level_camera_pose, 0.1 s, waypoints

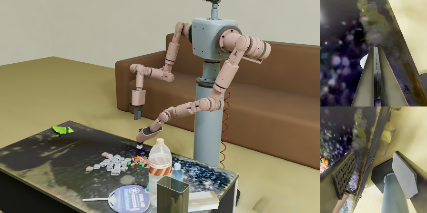R -151 791 1950, -7 97 -23, 28 24 93, 50. L -131 910 1811, -47 74 48, 72 1 69, 0. Camera 943, 0 34 94, 100 0 0
R462698738493597477528524593050 L467728703453574548572501569000

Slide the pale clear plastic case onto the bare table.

L469728704457575551577501564000
